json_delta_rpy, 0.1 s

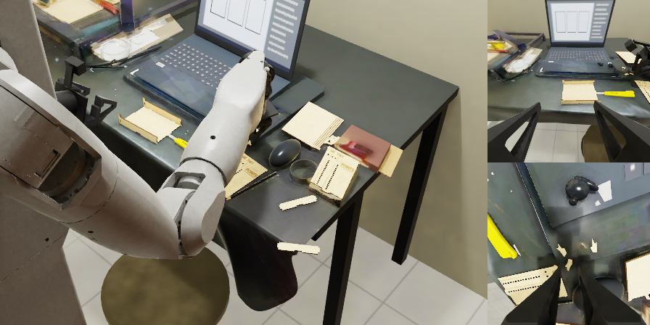R 643 -29 34, 3 12 -99, 94 -34 -1, 27. L 438 262 130, 92 3 -40, 3 -100 -1, 89. Camera -237 -768 1025, 55 48 -68, 65 -76 -1

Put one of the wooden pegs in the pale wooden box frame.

{"right": {"position": {"x": 0.3, "y": 1.0, "z": -2.1}}}
